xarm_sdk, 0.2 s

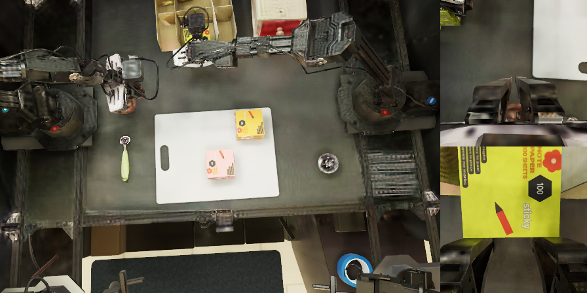R 169 48 19, 36 1 -93, 7 -100 1, 39. L 41 218 89, 3 -56 -83, -100 -6 1, 4. Camera -312 13 1002, 20 -1 -98, -5 -100 0
right.set_servo_cartesian([169.2, 47.9, 19.1, 179.3, -20.9, 4.3])
right.set_gripper_position(576)
left.set_servo_cartesian([40.5, 218.2, 89.4, 179.4, -33.9, -86.0])
left.set_gripper_position(56)

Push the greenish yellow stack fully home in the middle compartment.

right.set_servo_cartesian([202.1, 46.6, 15.2, 178.5, -20.8, 4.2])
right.set_gripper_position(589)
left.set_servo_cartesian([40.6, 218.0, 89.7, 179.3, -33.9, -86.0])
left.set_gripper_position(48)
